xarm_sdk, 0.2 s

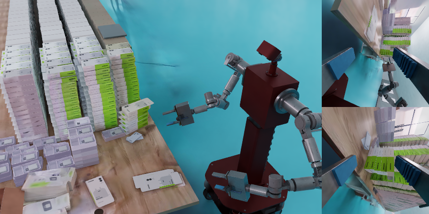R 539 -230 120, 91 -29 -30, 26 -19 95, 74. L 486 334 100, 56 -78 -28, 16 -23 96, 73. Base. Head 0 54. Camera 1154 1299 1339, -29 -77 -56, -94 35 0
right.set_servo_cartesian([538.9, -229.6, 120.4, 107.7, -5.7, 70.6])
right.set_gripper_position(845)
left.set_servo_cartesian([485.6, 333.6, 100.3, 106.3, -0.1, 35.6])
left.set_gripper_position(839)
base.move(0.0, 0.0, 0.0)
head.move(0.0, 54.3)

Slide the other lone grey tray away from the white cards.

right.set_servo_cartesian([542.1, -229.4, 118.5, 107.8, -3.6, 69.9])
right.set_gripper_position(850)
left.set_servo_cartesian([485.7, 333.6, 100.4, 106.3, -0.1, 35.7])
left.set_gripper_position(846)
base.move(0.1, 0.0, 0.0)
head.move(0.0, 54.2)
